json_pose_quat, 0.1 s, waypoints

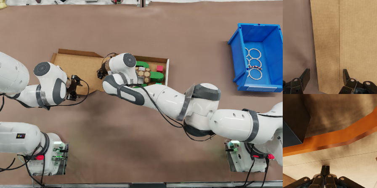R 442 284 19, 24 59 -77, -93 38 0, 1. L 307 383 30, 13 -14 -98, 98 -13 15, 65. Camera -96 21 1036, 36 0 -93, -1 -100 0
{"right": {"position": [0.442, 0.284, 0.019], "rotation": [0.283, -0.523, 0.781, 0.190], "gripper": 0.001}, "left": {"position": [0.307, 0.383, 0.030], "rotation": [0.096, 0.751, 0.654, 0.002], "gripper": 0.065}}

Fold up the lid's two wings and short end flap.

{"right": {"position": [0.438, 0.278, 0.007], "rotation": [0.267, -0.527, 0.785, 0.183], "gripper": 0.000}, "left": {"position": [0.313, 0.379, 0.015], "rotation": [0.098, 0.751, 0.653, -0.005], "gripper": 0.066}}
